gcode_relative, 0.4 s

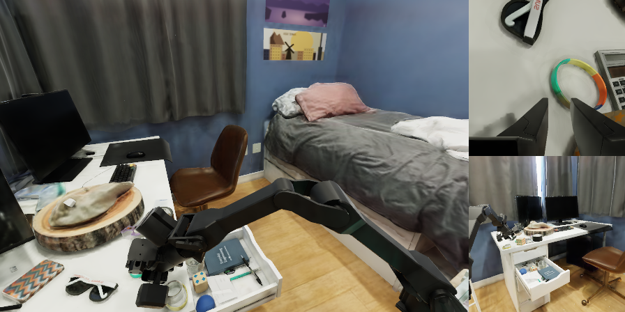R 513 -369 58, 49 -53 -69, -38 -85 37, 16. Camera 474 79 537, -40 -83 -39, -90 44 -2

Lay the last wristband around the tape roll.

G91 G1 X10.1 Y-9.4 Z-7.4 A-0.1 B0.1 C0.0 S15.2
